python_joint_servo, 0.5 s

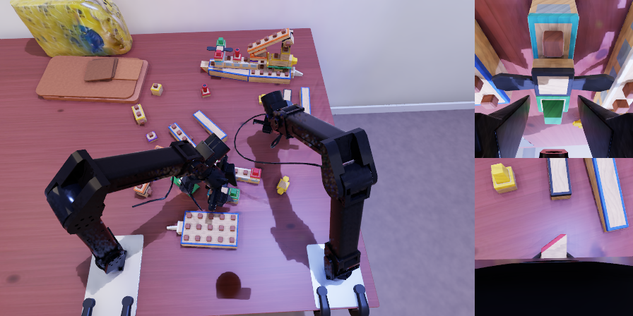R joints 23 116 80 -28 17 31, 449 -163 28, 49 -10 -86, -19 -98 0, 31. L joints -48 101 60 -30 25 -132, 200 -14 50, -9 -50 -86, 99 -16 -1, 49. Camera -110 -43 851, 47 2 -88, 4 -100 0
right.servo_j([0.402, 2.031, 1.389, -0.484, 0.290, 0.540])
right.gripper.move(0.031)
left.servo_j([-0.833, 1.756, 1.055, -0.530, 0.439, -2.305])
left.gripper.move(0.049)

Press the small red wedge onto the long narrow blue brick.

right.servo_j([0.417, 1.960, 1.415, -0.558, 0.298, 0.501])
right.gripper.move(0.000)
left.servo_j([-0.774, 1.649, 1.060, -0.663, 0.452, -2.272])
left.gripper.move(0.050)
